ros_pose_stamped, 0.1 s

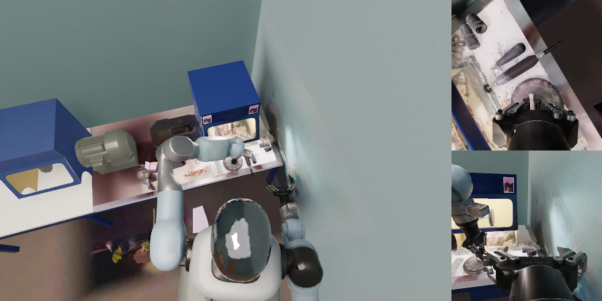R 423 -210 190, 96 15 -24, 16 -99 2, 104. L 560 8 29, 21 -5 -98, -95 21 -21, 10. Camera -44 30 1357, 45 3 -89, 7 -100 0
right_pose: {position: {x: 0.4229, y: -0.2104, z: 0.1897}, orientation: {x: -0.784, y: -0.066, z: -0.615, w: 0.042}}
right_gripper: {position: 0.1036}
left_pose: {position: {x: 0.5599, y: 0.0084, z: 0.0292}, orientation: {x: -0.623, y: 0.775, z: -0.085, w: 0.065}}
left_gripper: {position: 0.0098}

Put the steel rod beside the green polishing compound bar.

left_pose: {position: {x: 0.5586, y: 0.0100, z: 0.0322}, orientation: {x: -0.626, y: 0.773, z: -0.079, w: 0.067}}
left_gripper: {position: 0.0000}
